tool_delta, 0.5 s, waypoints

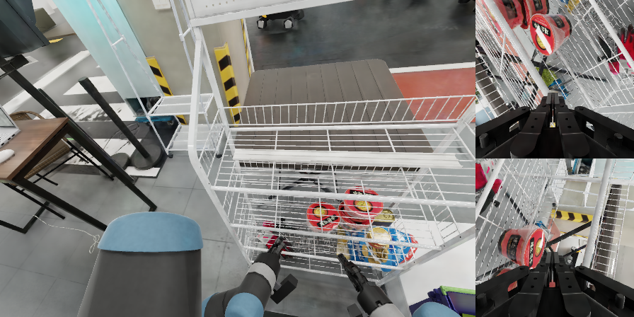R 209 787 172, -27 34 90, -23 -93 28, 2. L 5 725 222, 34 61 71, -60 73 -33, 1. Camera 1400, -14 75 64, 98 19 0

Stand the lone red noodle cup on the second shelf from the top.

R464402573499443464499 L540565670536509474499
